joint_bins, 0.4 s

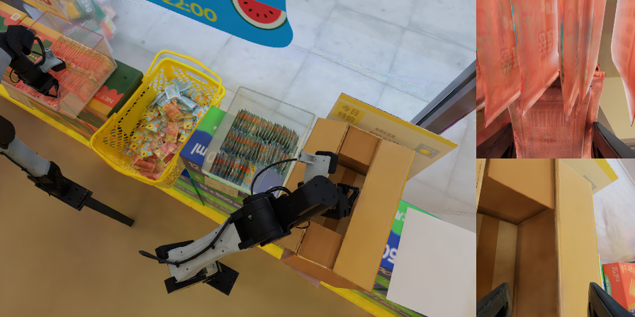R joints -40 85 119 -64 -4 -57, 293 -544 552, 71 -51 -49, -2 -70 71, 54. L joints 28 97 97 -89 2 32, 267 445 302, 3 -2 -100, -7 -100 2, 53. Camera 25 -426 1208, 32 17 -93, 46 -89 -1

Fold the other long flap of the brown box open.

124 136 117 145 125 122 145 130 125 135 122 129 131 104
